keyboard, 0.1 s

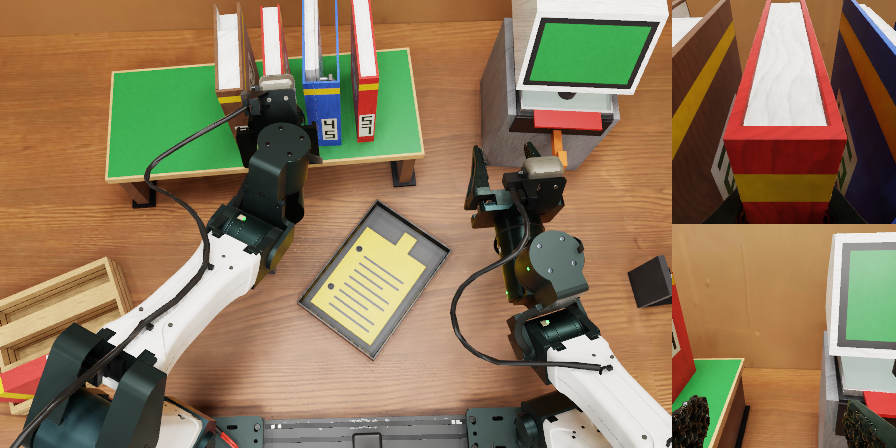R 205 678 335, -8 1 100, 100 -1 8, 66. L -95 684 422, -8 27 96, 100 0 8, 26. Camera 931, -2 94 33, 100 2 0

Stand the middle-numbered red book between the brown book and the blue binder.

R> x1 L> d1 f1 z16
